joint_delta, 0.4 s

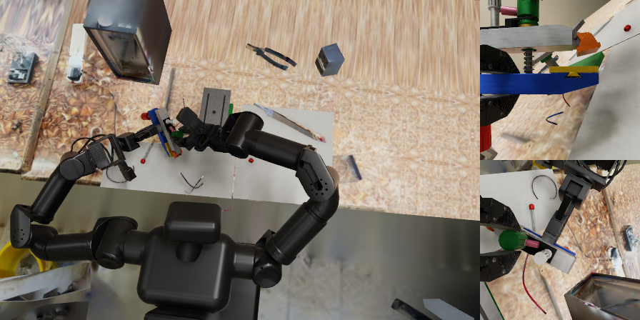R joints 47 -150 -69 -113 -128 33 -5, 400 120 201, 22 66 -72, 92 -38 -6, 30. L joints 22 70 30 -126 -50 -37 -17, 447 215 134, 67 -63 -39, 21 67 -72, 26. Camera -20 -146 1445, 28 3 -96, 13 -99 0

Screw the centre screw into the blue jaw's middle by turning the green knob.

R534521504498174406331470 L500500500500500500500474
